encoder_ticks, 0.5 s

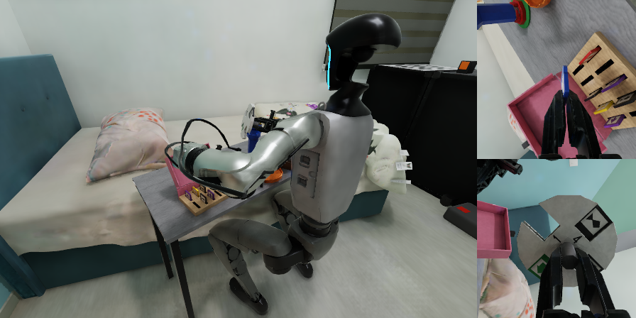R joints -34 -41 36 -22 -31 -23 4, 234 67 326, 23 92 31, -1 -32 95, 15. L joints 16 72 15 1 29 -63 -21, 217 227 211, 47 -57 -67, -39 55 -74, 4. Camera -272 501 563, 70 -51 -49, -59 -81 0
1664,1580,2458,1802,1692,1785,2094,15,2234,2863,2216,2060,2381,1337,1814,4

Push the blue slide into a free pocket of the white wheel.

1664,1580,2458,1802,1692,1785,2094,0,2313,2782,2179,2048,2207,1366,1853,0
